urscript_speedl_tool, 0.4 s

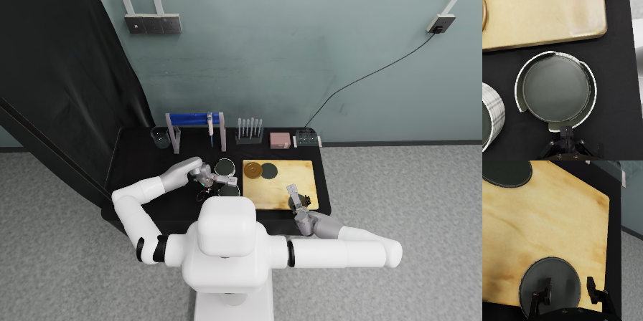R 339 1264 480, 17 69 70, 87 -44 22, 51. L -98 1285 523, 28 96 -2, -8 1 -100, 0. Camera 1329, 2 87 49, 100 -2 0

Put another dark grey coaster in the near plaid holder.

speedl(in_tool([-0.048, -0.021, -0.049, -0.22, 0.38, -1.08]), a=5) # right
rq_move(132) # right
speedl(in_tool([0.000, 0.000, 0.000, 0.00, 0.00, 0.00]), a=5) # left
rq_move(255) # left
